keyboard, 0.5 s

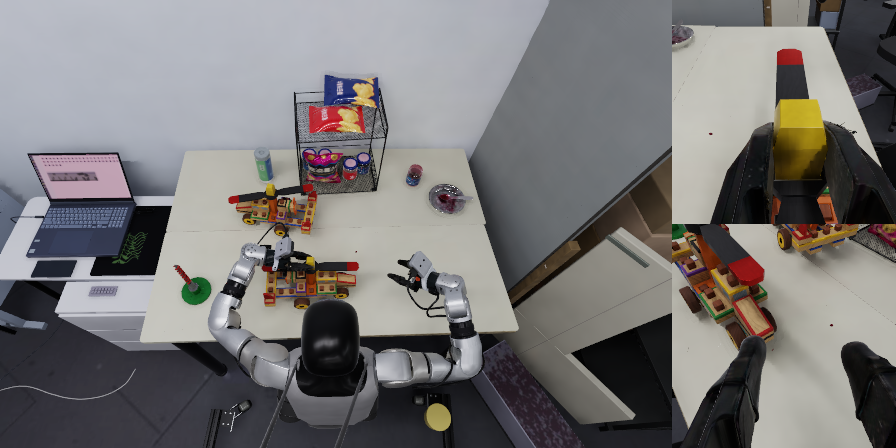R 195 955 440, -73 46 50, 56 0 83, 41. L -59 964 466, 96 28 1, 2 -3 -100, 25. Camera 1169, 1 85 53, 100 -2 0

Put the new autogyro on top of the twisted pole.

L> x25
